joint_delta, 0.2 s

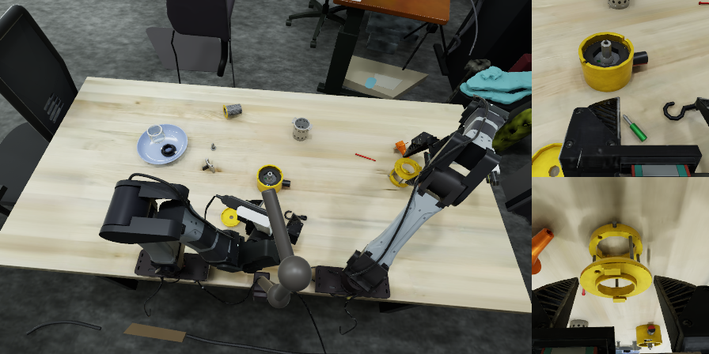R joints -37 133 118 -86 -17 56, 357 -441 65, 3 34 -94, -100 7 0, 92. L joints -88 90 21 25 -61 -41, 176 -27 66, 89 -31 -35, -33 -94 1, 93. Camera -170 -8 846, 50 3 -87, 9 -100 2

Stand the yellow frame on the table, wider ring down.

R508500489506496500501 L500500500500500500501
